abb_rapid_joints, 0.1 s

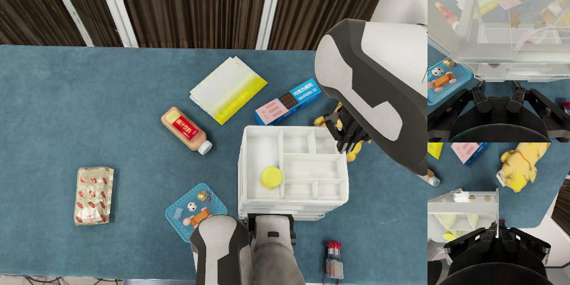R joints 13 1 -14 -123 -2 103 -50, 445 -267 242, -35 -2 -94, 7 -100 0, 5. L joints -125 36 59 -151 3 179 -126, 298 -121 42, 51 3 -86, 7 -100 1, 65. Camera 184 -22 852, 37 4 -93, 9 -100 -1
T_ROB_R: MoveAbsJ [12.7,0.6,-14.1,-123.1,-1.6,103.4,-49.8], vmax, fine, tool0;
T_ROB_R: g_MoveTo 5.0;
T_ROB_L: MoveAbsJ [-124.8,35.7,58.8,-151.1,3.5,179.4,-126.2], vmax, fine, tool0;
T_ROB_L: g_MoveTo 65.4;

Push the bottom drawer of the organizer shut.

T_ROB_R: g_MoveTo 0.0;
T_ROB_L: MoveAbsJ [-124.3,37.1,58.6,-150.1,3.3,179.1,-126.5], vmax, fine, tool0;
